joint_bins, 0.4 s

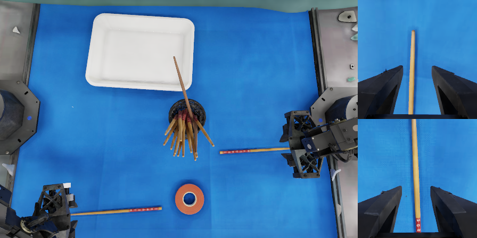R joints 21 -17 59 1 45 -163, -71 -281 55, -1 3 -100, -100 -5 1, 28. L joints -48 6 33 1 49 125, -242 244 53, -2 -2 -100, 99 12 -2, 28. Camera -133 2 665, 21 -1 -98, 2 -100 2

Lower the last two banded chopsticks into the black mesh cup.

128 145 134 130 106 126 111 128 139 131 128 115 129 114
